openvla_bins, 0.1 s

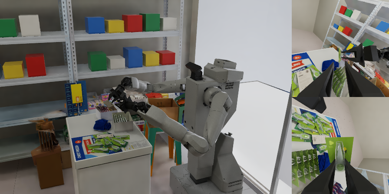R -268 40 1883, -55 74 -39, -73 -65 -20, 24. L -197 41 1785, -84 -14 53, 46 -70 54, 29. Base. Camera 904, 0 -94 -34

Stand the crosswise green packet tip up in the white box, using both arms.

128 128 128 128 128 128 0 127 128 133 128 129 128 82 128 128 128
